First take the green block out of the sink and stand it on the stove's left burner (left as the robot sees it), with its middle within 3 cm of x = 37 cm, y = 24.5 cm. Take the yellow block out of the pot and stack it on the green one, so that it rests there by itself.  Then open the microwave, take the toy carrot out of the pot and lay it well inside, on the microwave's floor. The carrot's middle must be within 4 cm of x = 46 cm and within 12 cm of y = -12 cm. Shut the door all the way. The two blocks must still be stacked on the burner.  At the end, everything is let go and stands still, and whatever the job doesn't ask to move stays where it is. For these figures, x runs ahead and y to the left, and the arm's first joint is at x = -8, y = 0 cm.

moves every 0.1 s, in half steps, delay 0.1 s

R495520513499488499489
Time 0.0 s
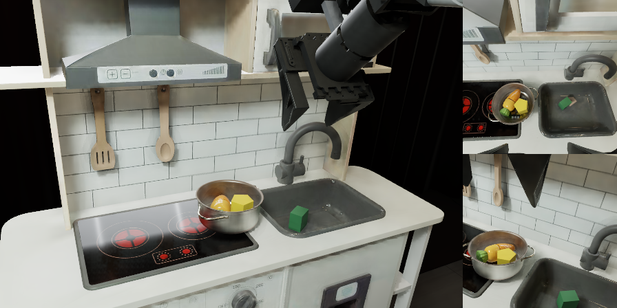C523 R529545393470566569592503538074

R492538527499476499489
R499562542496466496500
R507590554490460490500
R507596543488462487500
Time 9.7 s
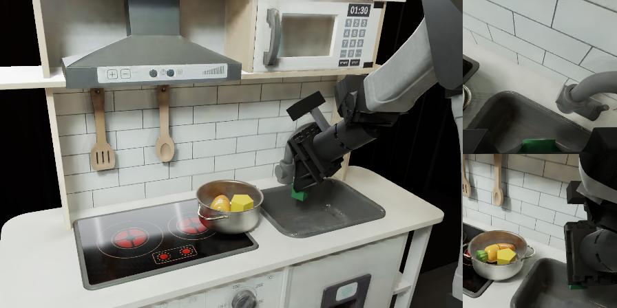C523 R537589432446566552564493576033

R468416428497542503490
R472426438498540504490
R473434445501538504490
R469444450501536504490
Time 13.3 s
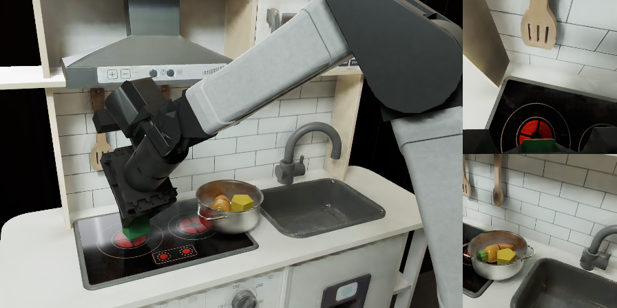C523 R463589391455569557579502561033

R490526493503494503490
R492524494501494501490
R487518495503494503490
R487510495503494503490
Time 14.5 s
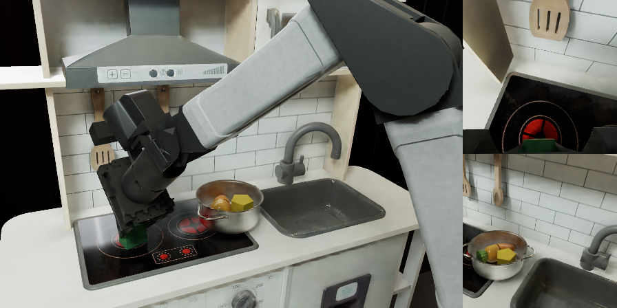C523 R462592390453568556578502563033

hold
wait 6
R501502499500502500528
R501502499500502500528
R501502499500502500527
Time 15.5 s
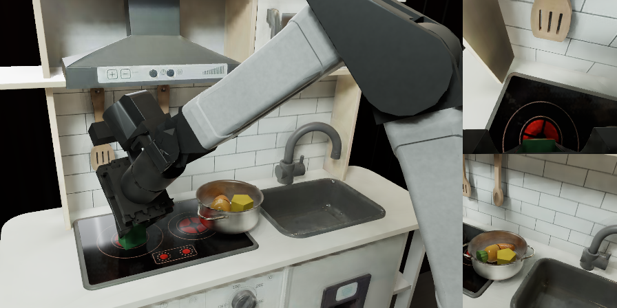C523 R462592390453568556577501563043

R500500500499502501507
hold
hold
hold
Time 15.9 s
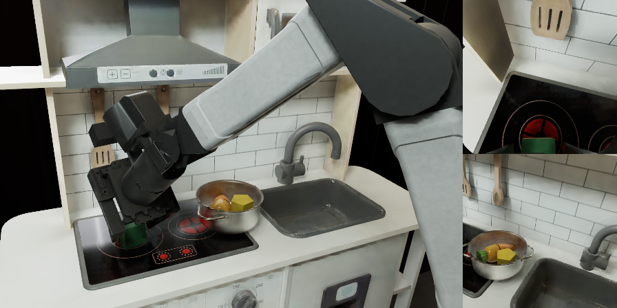C523 R462593390453568556577501563061

hold
R517472495500504497500
R536446491502508496500
R543434484502514496500
R546420482503520497500
R544420480506526500500
R547430475504530499500
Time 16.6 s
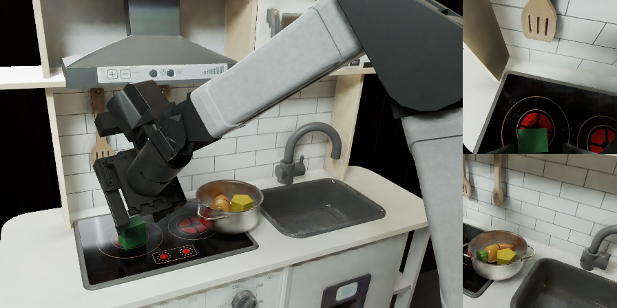C523 R465587388456569558581501559061

R553430483504538502500
R561424495506544503500
R573422514508552503500
R580422526508558503500
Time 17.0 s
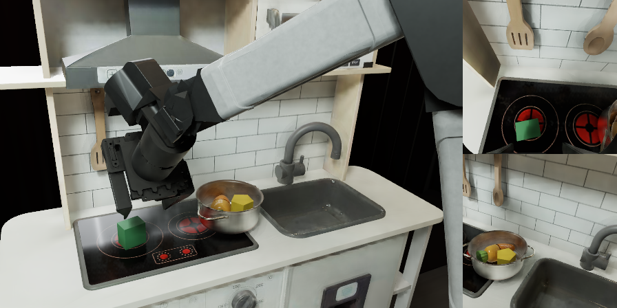C523 R470579387464567565589502546061

R582434532508560500500
R580442535508560500500
R581454539509560497500
R585466544507560496500
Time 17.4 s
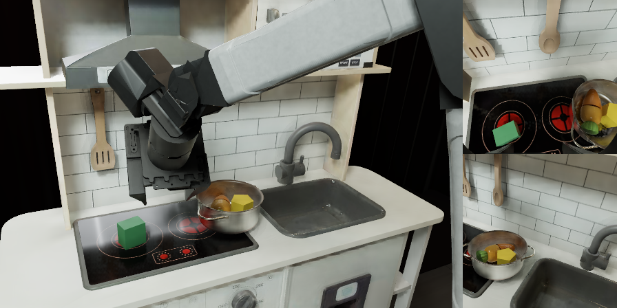C523 R479576389482566573597501523061

R582466544509560497500
R581468542509558497500
R577474541510556496500
R574476538509552495500
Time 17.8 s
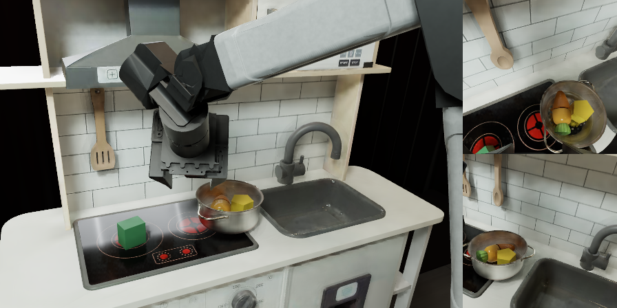C523 R488572395502563577600502496061

R560478529507540496500
R553474524507534496500
R546468523509530495500
R536468521509524495500
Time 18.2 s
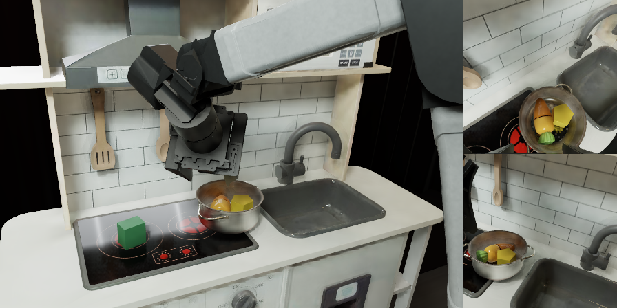C523 R495572399516562577598502478061

R526480514504518496500
R521490505503510497500
R516498502500506497500
R513500502499504499500
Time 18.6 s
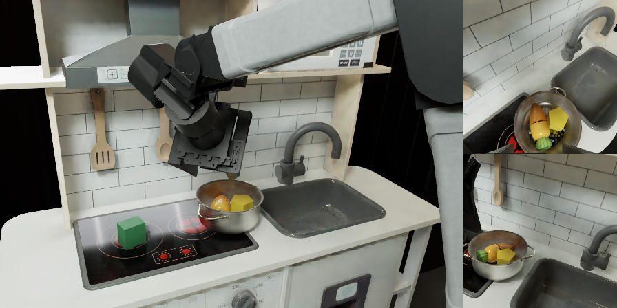C523 R497571400521560577596502472061

R508506500
R507512499497502500500
R508510500
R508508500
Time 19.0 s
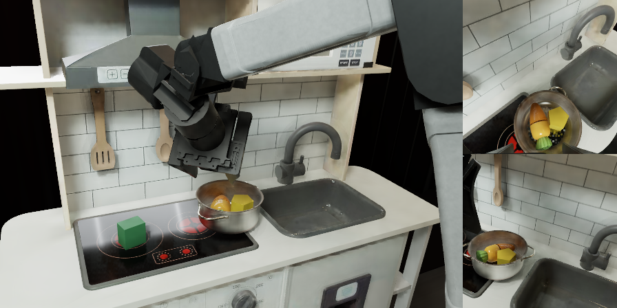C523 R497572400521561577596502472061

R504502502
R506502503
R506500503
R506500503
R506500503
R504500502
hold
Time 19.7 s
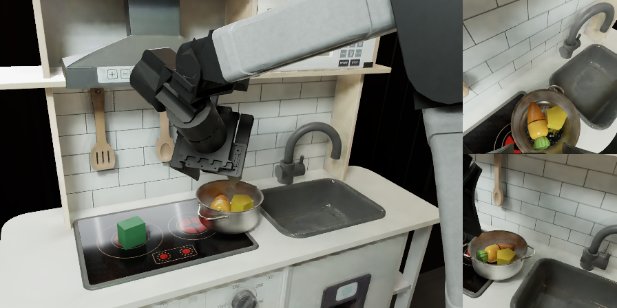C523 R498573400522561576596502471061

hold
R499496501
R499496501
R499496501
R499496501
R499496501
R499496501
R500496500
hold
hold
R499496501
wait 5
R507508513498502504486
R516522526497502508486
R534536536496506507500
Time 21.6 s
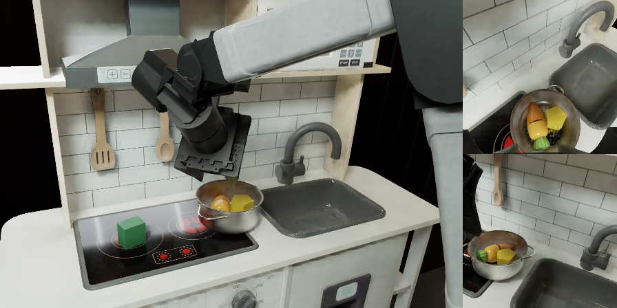C523 R498573401522562576595503470046

R544548532491506503500
R532538519493502498500
R522536515493498498500
R515538510492498497500
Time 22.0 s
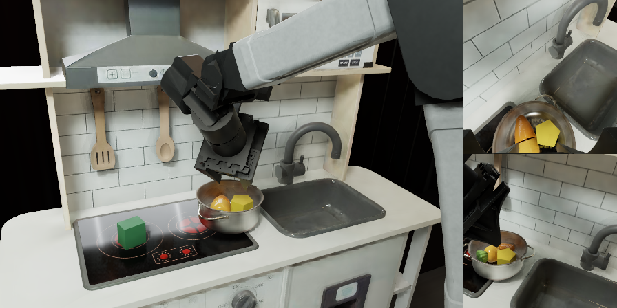C523 R505577407524564573593507464047

R518542508492498494500
R520544506492498494500
R517546503490498493500
R514546500490496493500
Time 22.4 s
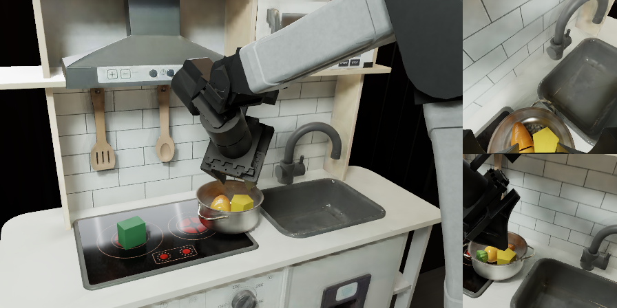C523 R507580409524565572592508462047

R511540500492496491500
R511538500492496491500
R511540500492498491500
R513542502490498493500
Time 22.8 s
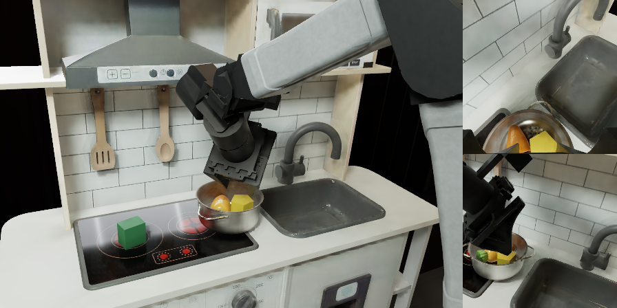C523 R509582410524566571592507462047

R513538499490498493500
R510532496492496491500
R506526495493496493500
R504526493493496493500
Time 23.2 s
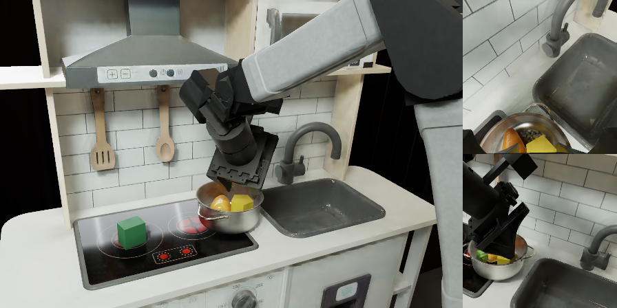C523 R510584411525567570592507460047

R504526493493496493500
R504526493493496493500
R504522493493496493500
R504514493496496496500
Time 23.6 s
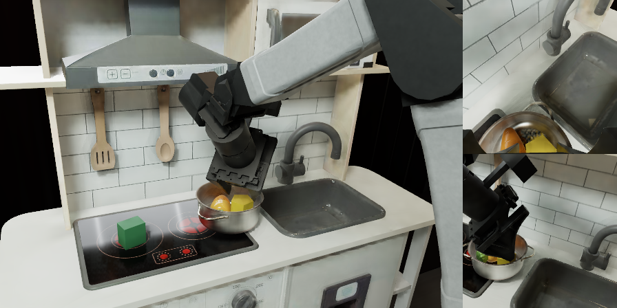C523 R510586411526568569592505461047

R503506494
hold
R499496501
R497494503
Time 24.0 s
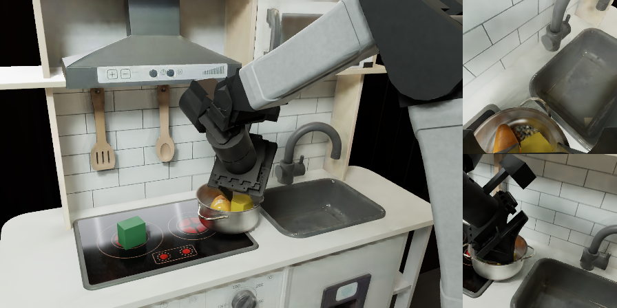C523 R511588410526569568593502462047

R497494503
R499494501
R499494501
R499494501
R499496501
R499494501
R499496501
R499496501
R499496501
R499496501
R499496501
R499496501
R499496501
R499496501
R499496501500500500460
R500496500501500499460
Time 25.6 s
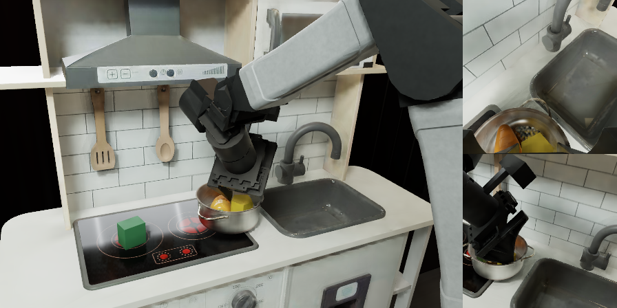C523 R510588410526568568593502463042

R500496500500502500464
R500496500500502500465
R500496500501502499465
hold
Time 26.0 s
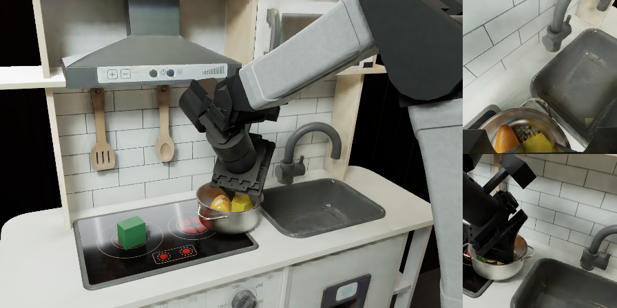C523 R510588410526568568593503463036

R496466504507500504490
R494434508512500510490
R494430505514500512490
R494430503512498510490
R493438493510494505490
R495448483507488502490
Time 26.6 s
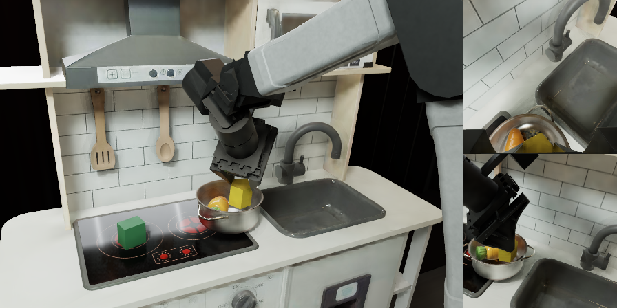C523 R509579411522565572592510463036

R489442477506482497490
R482432473506476497490
R463432464504468496490
R450436459503462494490
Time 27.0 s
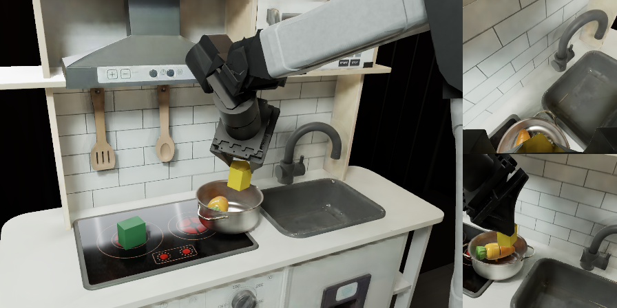C523 R508570410516562577594514469036

R431450458502458493490
R421464459500454492490
R443480469497466491490
R442496467496466490490
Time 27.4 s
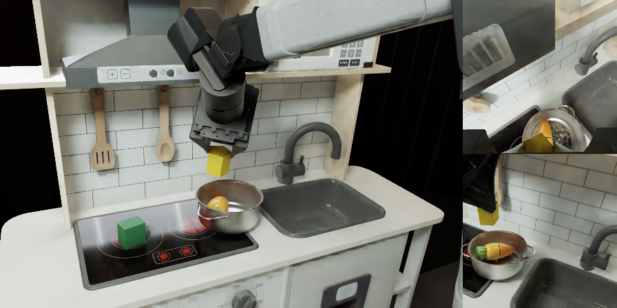C523 R497562406502560580598513488036

R435508465496464490490
R440514468496468490490
R426522465493464490490
R418526468495462491490
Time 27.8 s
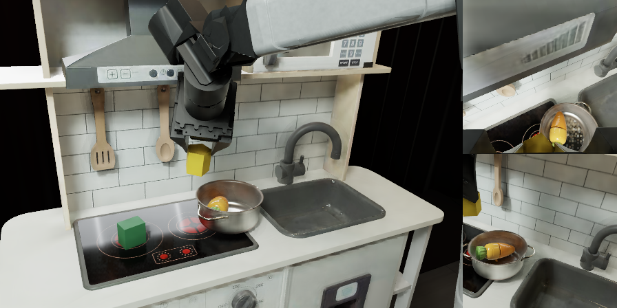C523 R489560401492560580599511502036

R427528475495468491490
R422534469495466491490
R417534471496464493490
R424534475497468494490
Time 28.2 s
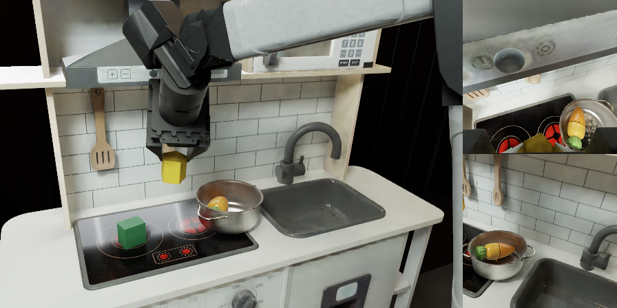C523 R479562397482562576598508517036

R430536475497470494490
R438536478497474494490
R444534484497478494490
R450532484497480497490
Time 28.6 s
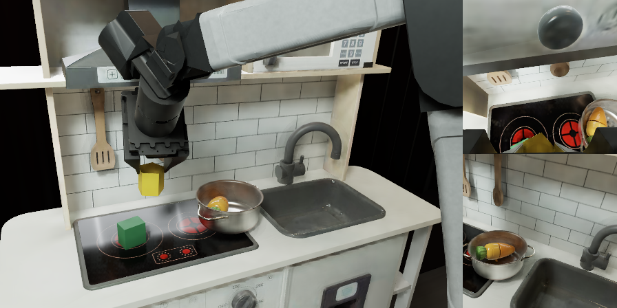C523 R470566393474565572596506529036

R459528489497484497490
R469528491497486497490
R472530493499488496490
R475534494499488496490
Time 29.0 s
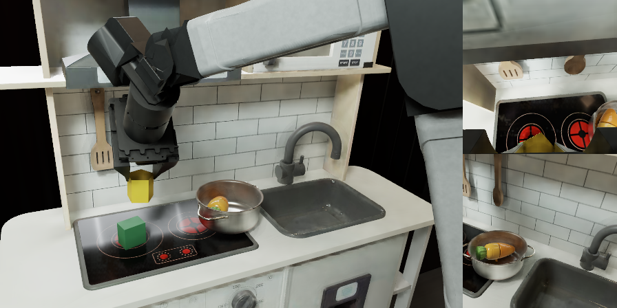C523 R467568392471566569594505534036

R473536492497488494490
R475536491497488494490
R478536491497490494490
R479530492499490496490
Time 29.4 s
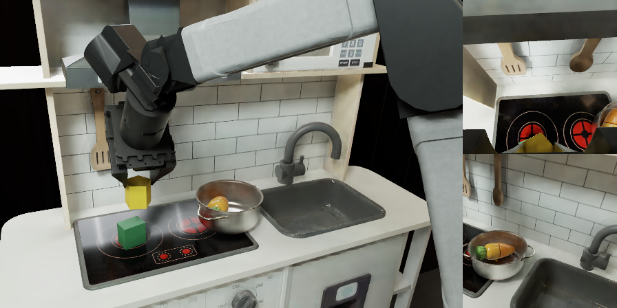C523 R466571391471567568593504536036

R480524494500492497490
R482520495499492499490
R482520495499494499490
R482520495499494499490
